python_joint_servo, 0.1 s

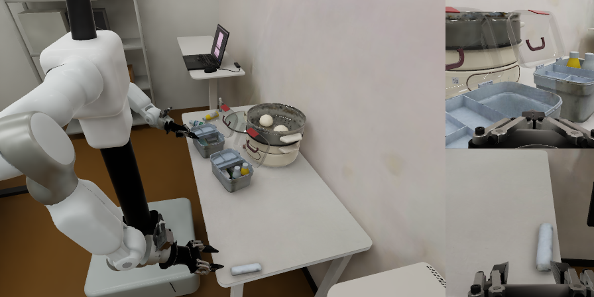R joints -47 -6 -59 97 84 39 2, 338 -518 69, 80 9 -60, 12 -99 1, 54. L joints 86 -36 1 -103 -27 -25 -3, 353 148 98, 79 -58 -20, -59 -81 -1, 0. Camera 268 -931 822, 16 79 -59, 98 -20 0
right.servo_j([-0.820, -0.097, -1.030, 1.700, 1.466, 0.675, 0.028])
right.gripper.move(0.054)
left.servo_j([1.501, -0.636, 0.011, -1.792, -0.465, -0.434, -0.058])
left.gripper.move(0.000)

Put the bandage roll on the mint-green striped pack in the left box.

right.servo_j([-0.828, -0.078, -1.049, 1.651, 1.543, 0.714, 0.001])
